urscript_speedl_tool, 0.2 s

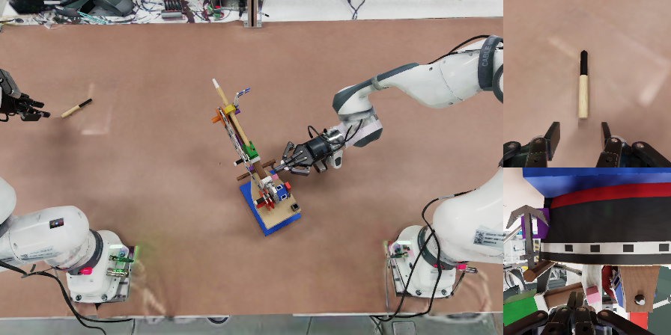R 80 898 321, -89 1 -47, 47 0 -89, 1. L -777 957 575, 37 88 31, 63 1 -78, 46. Camera 1042, -1 94 34, 100 1 0

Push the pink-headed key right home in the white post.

speedl(in_tool([0.002, 0.004, 0.001, 0.00, 0.00, 0.00]), a=5) # right
rq_move(255) # right
speedl(in_tool([0.000, 0.000, 0.000, 0.00, 0.00, 0.00]), a=5) # left
rq_move(118) # left
